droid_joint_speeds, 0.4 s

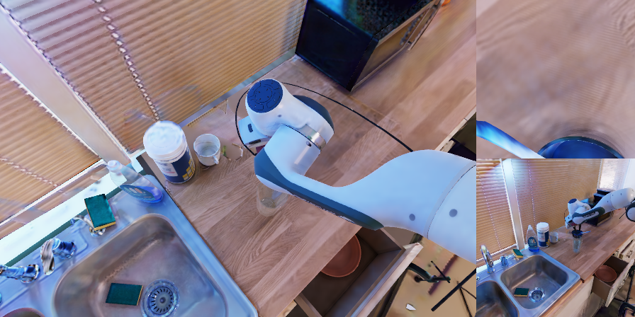R joints -7 24 -7 -93 -21 120 -98, 647 -230 347, -4 -37 -93, 63 71 -32, 28. Camera 511 168 1025, 27 -35 -90, -79 -61 0

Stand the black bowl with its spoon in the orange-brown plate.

[-0.06, 0.27, 0.05, 0.42, 0.03, -0.14, -0.02, 0.65]
